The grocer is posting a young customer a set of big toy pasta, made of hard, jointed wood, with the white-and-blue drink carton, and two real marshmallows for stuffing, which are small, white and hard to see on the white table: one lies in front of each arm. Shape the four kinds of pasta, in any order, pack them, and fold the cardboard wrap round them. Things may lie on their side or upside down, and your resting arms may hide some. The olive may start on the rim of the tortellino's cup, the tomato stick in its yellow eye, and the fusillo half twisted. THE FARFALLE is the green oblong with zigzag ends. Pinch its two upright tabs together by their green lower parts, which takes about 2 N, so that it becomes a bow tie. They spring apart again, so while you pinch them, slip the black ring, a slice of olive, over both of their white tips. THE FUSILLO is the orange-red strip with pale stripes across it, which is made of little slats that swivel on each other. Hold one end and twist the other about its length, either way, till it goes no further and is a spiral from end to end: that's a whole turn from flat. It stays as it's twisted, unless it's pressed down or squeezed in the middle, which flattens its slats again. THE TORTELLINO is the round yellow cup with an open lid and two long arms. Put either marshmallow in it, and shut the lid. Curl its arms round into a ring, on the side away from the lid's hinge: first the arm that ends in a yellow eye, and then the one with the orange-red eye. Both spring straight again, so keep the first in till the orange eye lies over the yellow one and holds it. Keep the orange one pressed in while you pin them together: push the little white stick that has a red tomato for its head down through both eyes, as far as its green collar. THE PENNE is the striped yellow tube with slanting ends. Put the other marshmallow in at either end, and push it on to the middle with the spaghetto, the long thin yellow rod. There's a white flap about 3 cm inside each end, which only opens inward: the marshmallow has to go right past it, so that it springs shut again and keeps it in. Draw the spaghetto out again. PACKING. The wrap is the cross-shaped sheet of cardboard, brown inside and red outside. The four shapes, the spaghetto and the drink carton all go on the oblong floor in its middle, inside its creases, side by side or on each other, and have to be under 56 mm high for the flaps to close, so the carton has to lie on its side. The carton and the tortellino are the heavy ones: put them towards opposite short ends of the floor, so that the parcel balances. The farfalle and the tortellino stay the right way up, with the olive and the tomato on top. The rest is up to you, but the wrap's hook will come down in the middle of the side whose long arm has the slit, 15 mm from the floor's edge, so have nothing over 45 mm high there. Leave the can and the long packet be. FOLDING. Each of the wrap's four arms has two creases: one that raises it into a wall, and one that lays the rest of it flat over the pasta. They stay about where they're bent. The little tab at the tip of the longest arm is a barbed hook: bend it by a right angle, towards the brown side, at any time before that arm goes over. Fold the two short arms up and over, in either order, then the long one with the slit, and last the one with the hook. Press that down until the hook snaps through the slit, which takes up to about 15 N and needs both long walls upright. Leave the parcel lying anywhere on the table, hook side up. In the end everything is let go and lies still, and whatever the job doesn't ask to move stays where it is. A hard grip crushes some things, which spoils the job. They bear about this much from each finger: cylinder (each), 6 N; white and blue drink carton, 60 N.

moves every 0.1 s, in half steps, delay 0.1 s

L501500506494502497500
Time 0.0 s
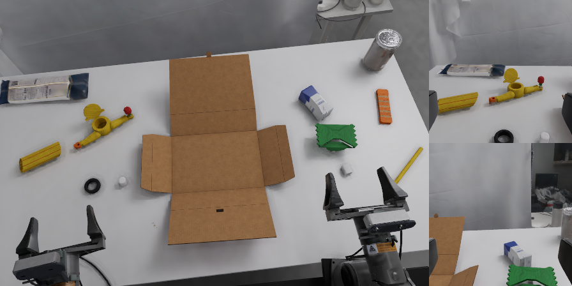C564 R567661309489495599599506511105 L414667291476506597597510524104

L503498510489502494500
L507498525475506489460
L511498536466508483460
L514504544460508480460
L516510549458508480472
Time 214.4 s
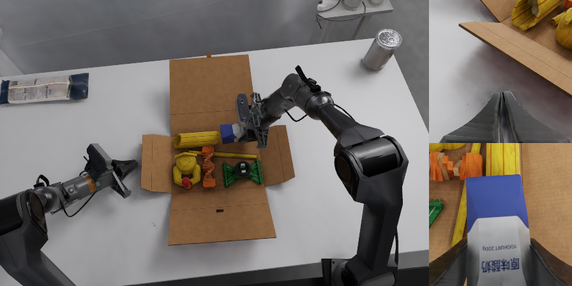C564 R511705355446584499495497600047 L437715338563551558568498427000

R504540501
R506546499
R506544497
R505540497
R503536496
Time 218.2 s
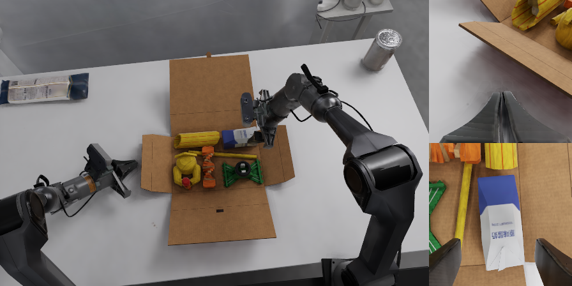C564 R518700353461591510502489599049 L437715338563551558568498427000

R536492501540520473460
R538490503543518478471
R540488503547516482485
R542488504550514487500
R546486502553510497500
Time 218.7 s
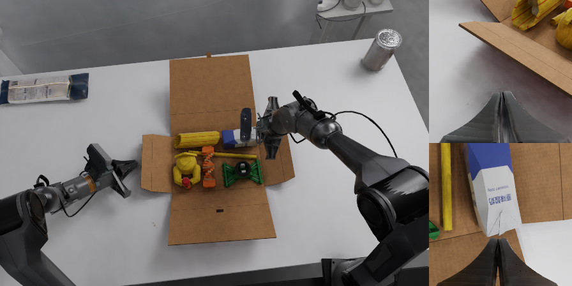C564 R527701351482589541509460591000 L437715338563551558568498427000

R546486502554508507500
R543486496548504521500
R544488492540502532500
R544490490531500543500
R544490490524502548500
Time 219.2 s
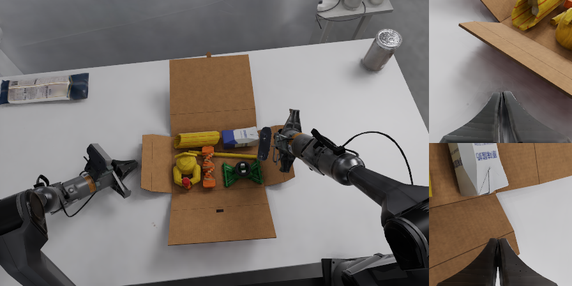C564 R538701350475574563519440578000 L437715338563551558568498427000

R538492487513504550500
R530492484505502551500
R525494483497502552500
R519498480491500551500
R515506480483498550500
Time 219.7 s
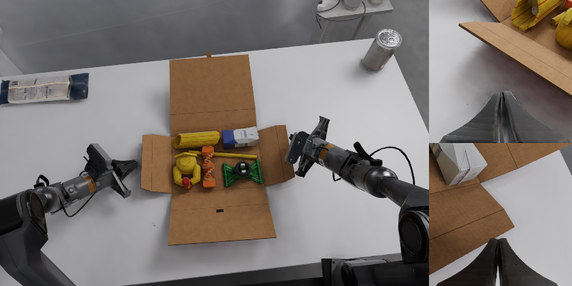C564 R547701349457560567542447574000 L437715338563551558568498427000

R515508478477498549500
R513508478473496549500
R512504484473494547500
R512500485474492545500
R512500485472490545500
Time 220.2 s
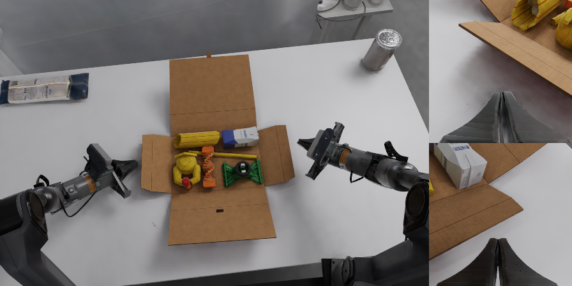C564 R553703346438555556554479581000 L437715338563551558568498427000

R508508483475490539500
R502516482477488533500
R492526485485492522500
R487528490492494515500
R485524494499496510500
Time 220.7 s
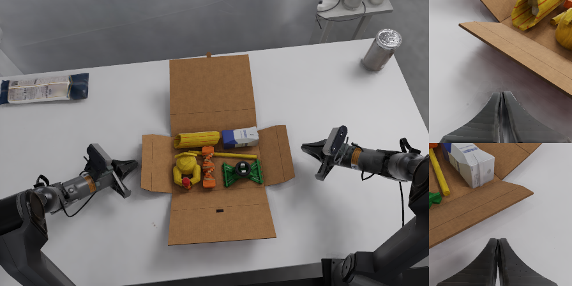C564 R554709344428552545552499585000 L437715338563551558568498427000

R486516498501498508500
R486510500503498508500
R488502498503500506500
R486502498503498506500
R486504496503498506500
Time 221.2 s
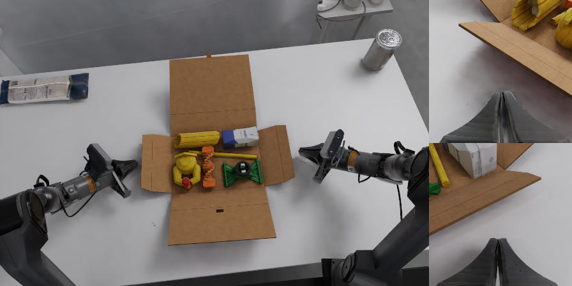C564 R554713344427552545553499585000 L437715338563551558568498427000

R485508494501498506500
R485508494501500506500
R485504494501500506500
R487500492501500506500
R489496492
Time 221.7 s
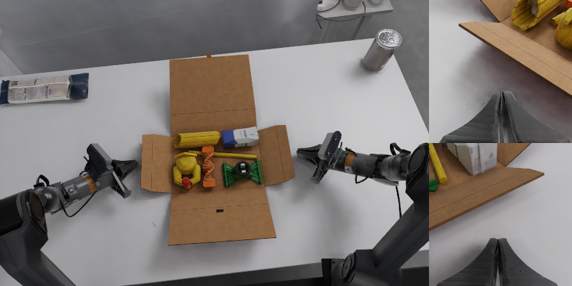C564 R553715344427551546553499585000 L437715338563551558568498427000

R489496492
R489496492
R489496492
R491494495
R495494495
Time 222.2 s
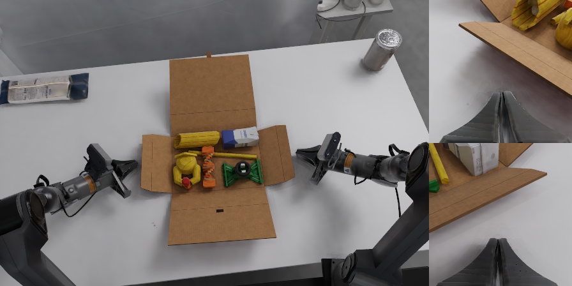C564 R552715344426550546553500585000 L437715338563551558568498427000

R496496497
hold
hold
hold
R488500500 L512500502
R475500503 L526502502500500498500
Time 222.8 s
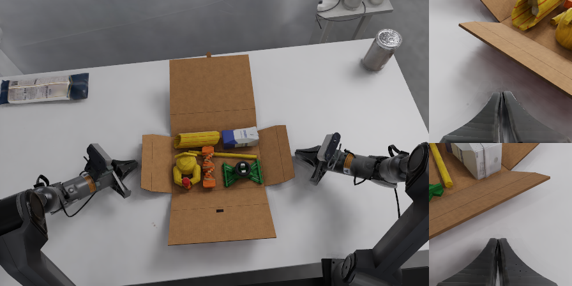C564 R552714343426549546552500585000 L437715338564551558568498427000

R467494502 L534498503
R467490504502500498500 L534494505
R473476502 L527476506
R479462503 L523462507
R477448503 L523450507
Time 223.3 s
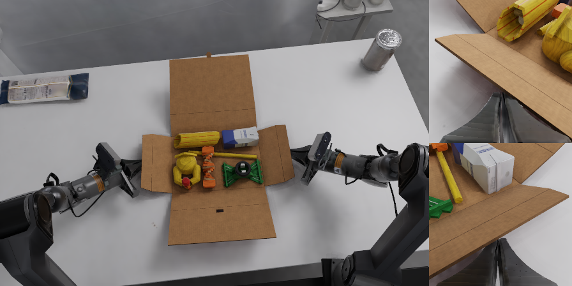C564 R545712343425548545551500586000 L444712338564551557568498426000

R471440502 L529444506
R462440499 L542444504
R454442496 L550446505
R446450495 L560452506500500498500
R440454496500500500500 L564456507
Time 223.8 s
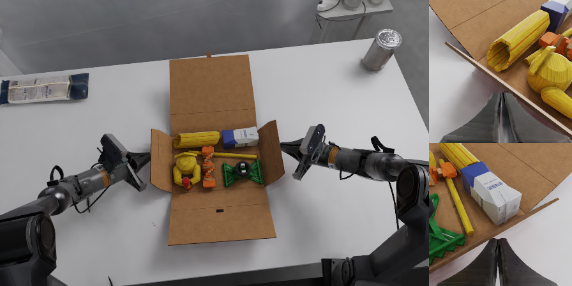C564 R535700343425549545551499586000 L454701339564552557568498427000

R436464499 L565466509
R435470501 L567470513
R459480503 L544478514
R463492505502504500500 L540488516
R463498505 L538494515
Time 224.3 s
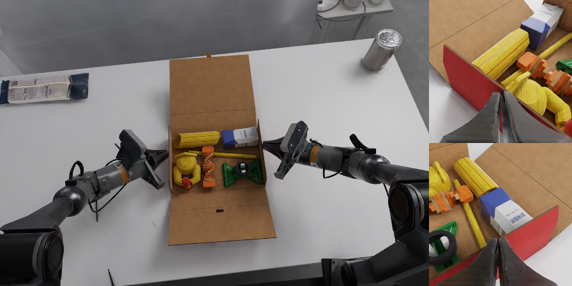C564 R524696342425549545552500586000 L464699339563552557568497427000

R467500504 L537496513
R475510503 L531504512
R482520502 L529512510
R488524502 L527516510
R492524501 L521514509
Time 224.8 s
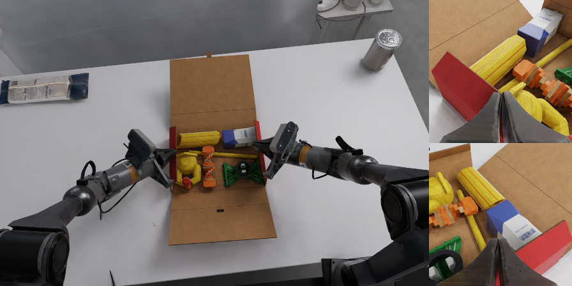C564 R519697342424546546552499586000 L468700340563551559569498428000

R498528500 L515516506
R500532498 L514520504
R502536498497502495500 L514522504
R502540498495502495500 L512526504
R506538499495502493500 L510522501
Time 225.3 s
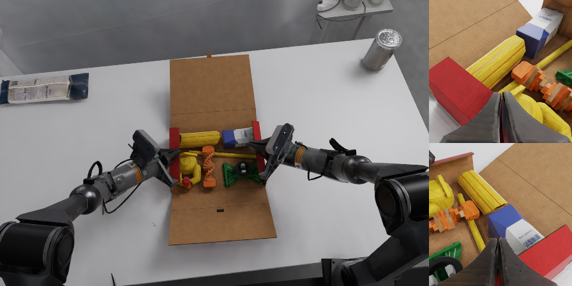C564 R517698342423544546551498586000 L470701341563550559569499428000

R508532497493504493500 L508518501
R510528497493504491500 L506516499
R512528498493504491500 L504516499
R512528498493502491500 L504516499
R512528498493502491500 L504514499
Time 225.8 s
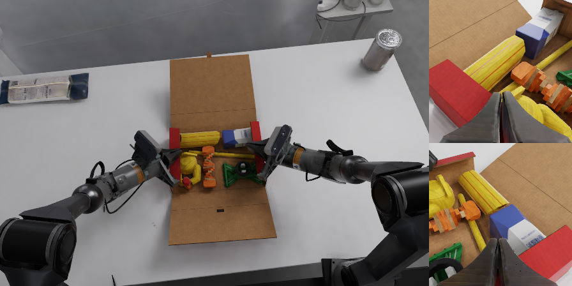C564 R516699342423544546551499586000 L471702341564549559569498427000

R510526497493502491500 L502512498
R510524497495502493500 L502510498
R510522497495502493500 L500508500
R508518497495502493500 L500504500
R506508499
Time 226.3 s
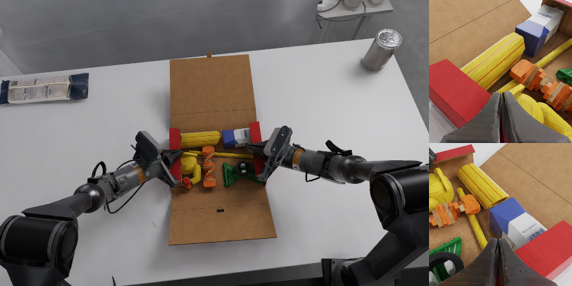C564 R517702342425548546552499585000 L471703341564550559569498427000

hold
R498494500
R498494500
R498494500
R498494500
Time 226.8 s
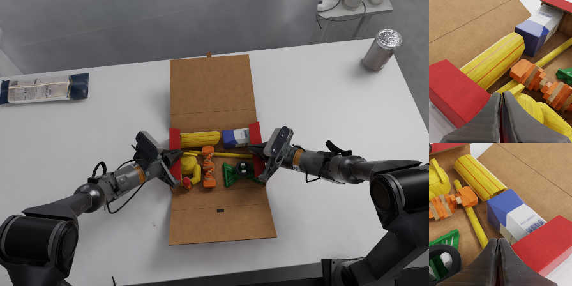C564 R518703342426549546552499585000 L471703341564550559569498427000

R498494500
R498496500
R498496500
R498496500
R498496500
R498496500
R498496500
R498496500
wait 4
R498482500 L500486500
R498468502 L500472500
R500452512510504497500 L500438498
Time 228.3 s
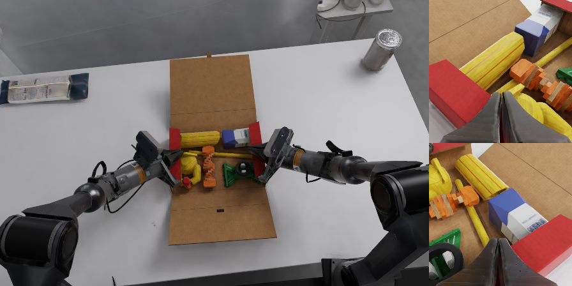C564 R518702341426550545552500586000 L471703341563552558569498427000

R500438526519508495500 L502406498
R503442541526514489500 L512388489507494495500
R501448549530516486500 L519388476509490493500
R501456549528516486500 L522408471509488493500
R503458551526516485500 L524424455505486493500
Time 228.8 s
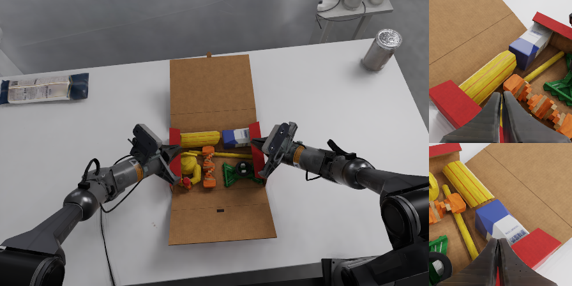C564 R520695346435551557557481580000 L473687337559552561572500430000

R503458553524516485500 L526434443503486490500
R503456555526516485500 L527434435504484488500
R500460544519512491500 L521446452504486488500
R501460549518514488500 L521450448502486486500
R503458555514516486500 L526452441498486484500
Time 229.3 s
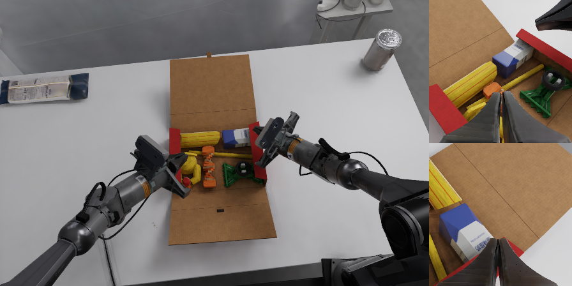C564 R521693352446551567559467573000 L478679327555550566577500436000

R505454563517518482500 L530450429495486481500
R503460551512514489500 L521458448496490483500
R502466557503514490500 L522468444492490483500
R501470565495516489500 L527476433486492482500
R502472577492516485500 L533478420482492481500
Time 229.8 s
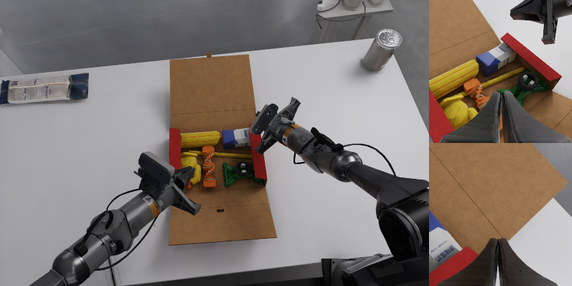C564 R523688365461555574561455565000 L484674313554551567581491442000

R498480556493512491500 L522480442488494484500
R500490557487510494500 L520492444484492488500
R503498565480510497500 L525504437479492491500
R506500577476508497500 L531510423475494493500
R501498555482506502500 L521500448481494491500
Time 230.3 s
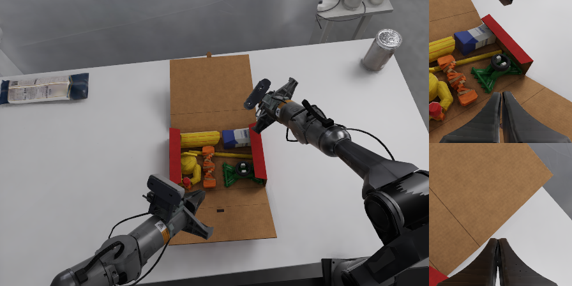C564 R524688376470566569562458566000 L489677300552558563583483447000

R499502550483500510500 L523502451480494495500
R499510554480494513500 L528510445478494501500
R496510560477492517500 L531520438475494505500
R494514560480488526500 L529532437474492513500
R494516558484484530500 L529540437473490519500
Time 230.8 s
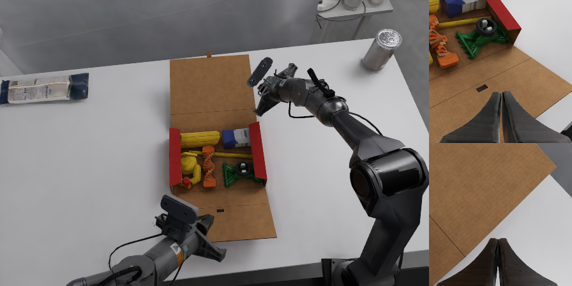C564 R526692386464574557562473574000 L493682289545570556586482453000

R493512550488484529500 L525534447478490515500
R492510547494482531500 L525536447479488519500
R491510549497480536500 L526540443481486524500
R490504541502482531500 L523530453485488518500
R492506543505482535500 L519540462488488515500
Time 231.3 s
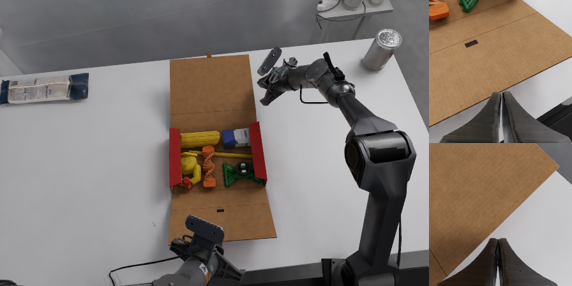C564 R527699395442568545556493583000 L498694277525584548592495461000

R494508548511482540500 L518548470490488515500
R493508550514482542500 L516556486493492509500
R494506544517484539500 L510552499494494501500
R493498537518488533500 L509544507495496493500
R491486525513492524500 L511526506497500492500
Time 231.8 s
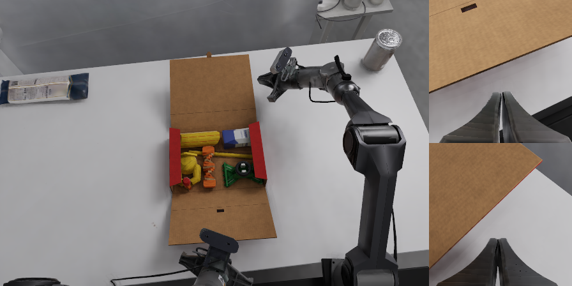C564 R527705402425550542548499588000 L499705275515587547594502466000

R487486524512494518500 L511518508497502492500
R483488524510496515500 L509514505497502492500
R482492526510496514500 L507514507497500494500
R485494522508498513500 L507512505497500494500
R485490518509498511500 L508506503497500494500
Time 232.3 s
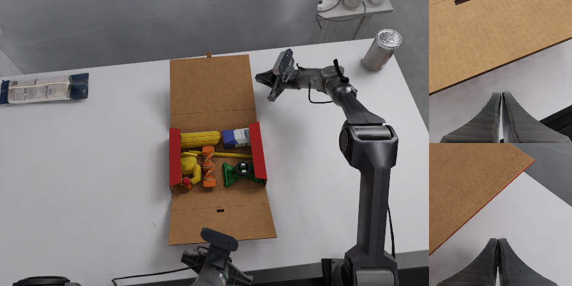C564 R526708405421544542546500589000 L499708276516587547594502466000

R484486516507498509500 L508502501497500494500
R482484516507500507500 L508500501497500494500
R482486516505500507500 L508498501497502494500
R484486516505500507500 L508496501497502494500
R484484512505500505500 L508496499499502494500
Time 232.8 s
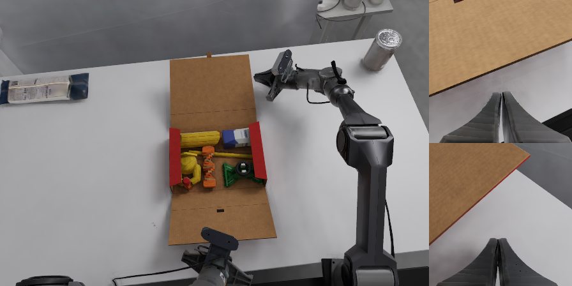C564 R525709407420542542546499589000 L499709276516587546594501466000

R486482510503500505500 L506496499499500494500
R489480509503500505500 L504496501
R491480509503500505500 L502496500
R491484507503500505500 L502496500
R491484507503500505500
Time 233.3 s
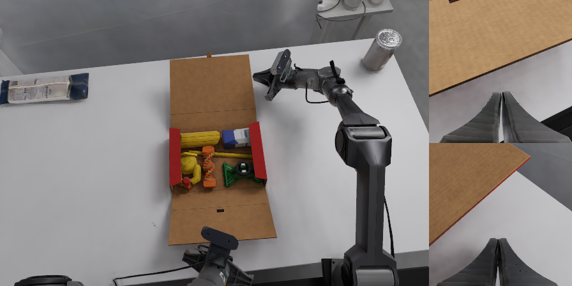C564 R524709407420542543546498589000 L500709276518587546594499465000

R491486505
R494490503
R496494501
hold
hold
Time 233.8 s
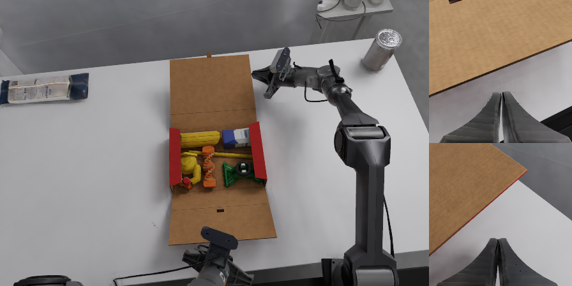C564 R523707408419540543546498589000 L500709276518587546594498466000

hold
L498508516502504502500
L498516532504506503500
L497498538504506503500
L499476536
L499456534
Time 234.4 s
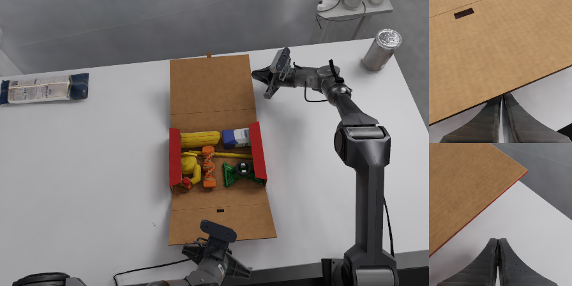C564 R523707408419540543546498589000 L499708282519586547593499463000

L501440538
L497432550
L494432560
L493432570
L492434576
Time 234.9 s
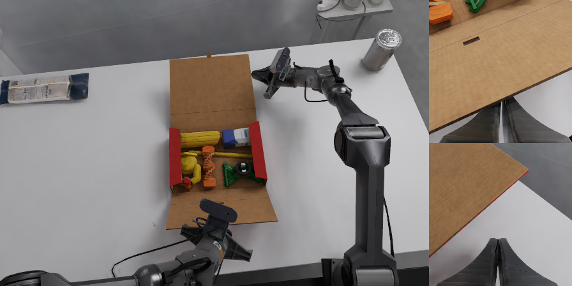C564 R523707408419540543546498589000 L499695293520586547593499463000

L491442580
L491448580
L493460564
L495470566
L496478572
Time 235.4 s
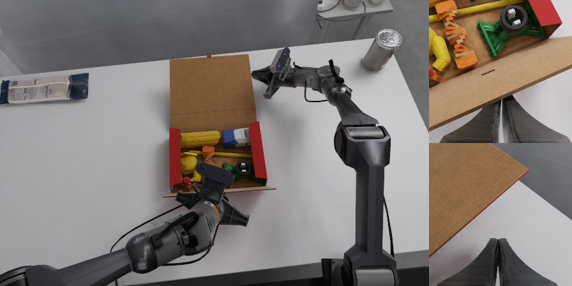C564 R523707408419540543546498589000 L497686308518586547593500464000

L496482570
L498486574500500502500
L497490580
L498494572
L498506574502502498500
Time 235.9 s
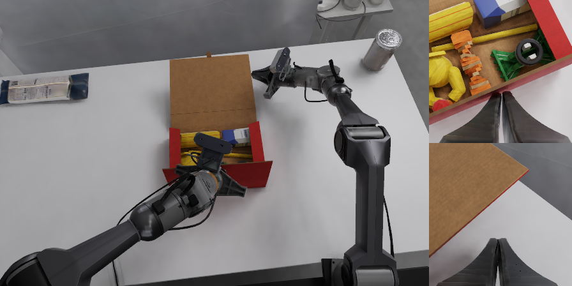C564 R523707408419540543546498589000 L496684322517587547593501464000

L499516579
L503516567
L503526565505500497500
L505536565505500497500
L507548566505500495500
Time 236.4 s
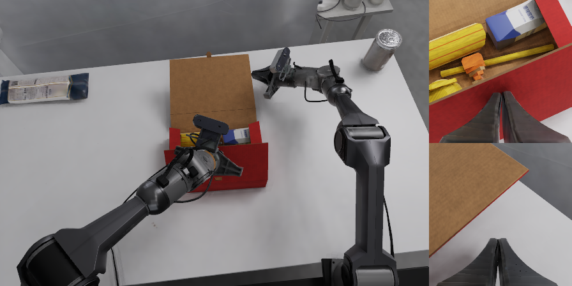C564 R523707408419540543546498589000 L495691335516587547594501465000

L506550557505502497500
L509536540505502497500
L508534529
L507534525
L505538521
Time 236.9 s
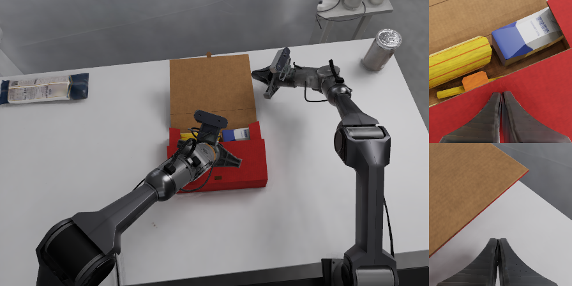C564 R523707408419540543546498589000 L495697341518585549593501464000

L502534514
L501532510
L501532506
L499532506
L499534504
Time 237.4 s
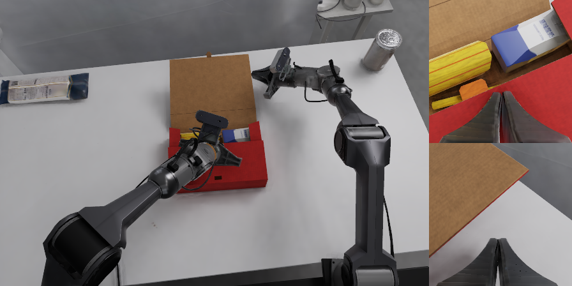C564 R523707408419540543546498589000 L496701343519585550593501464000

L499534504
L499536504
L498530502
L498524500
L498520500
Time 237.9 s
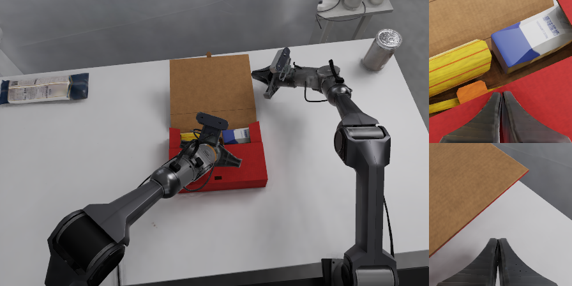C564 R523707408419540543546498589000 L496703344519584550593501464000

L498520500
L498520500
L498516500
L498516498
L498514498
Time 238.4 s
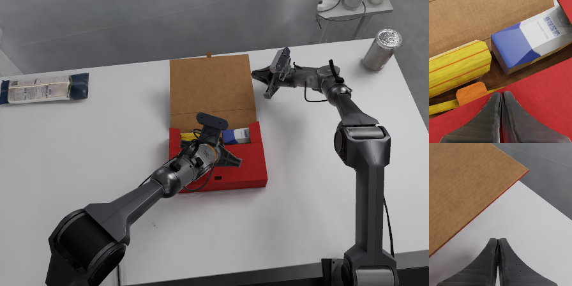C564 R523707408419540543546498589000 L496704344520584550593500463000

L496514497
L496514497
L496498497
L496484497498500502500
L496450497
L496416497
L493384507505502497500
L491358519509506491500
L476350539516514486500
